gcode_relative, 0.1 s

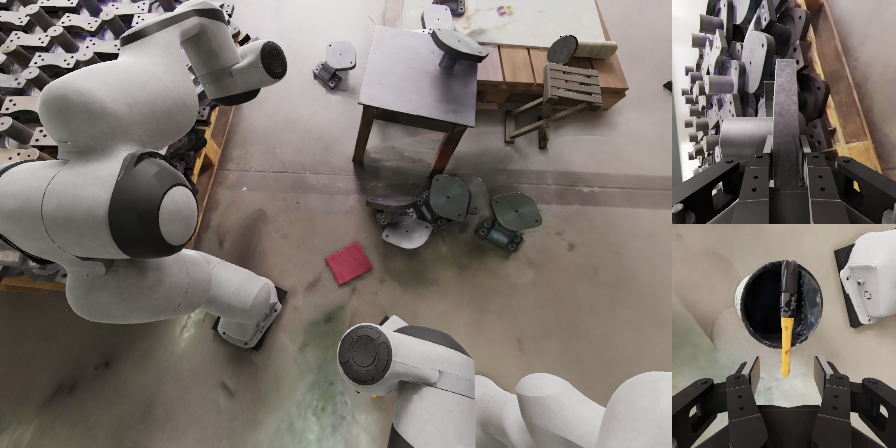R -19 -40 278, -11 -29 -95, -32 -90 31, 47. L 515 679 365, 20 80 -57, -4 -57 -82, 19. Camera 34 100 960, 31 14 -94, 40 -92 0

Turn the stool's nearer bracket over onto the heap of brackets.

T2 G91 G1 X0.6 Y-1.1 Z-1.9 A1.1 B-0.1 C0.0 S0.0
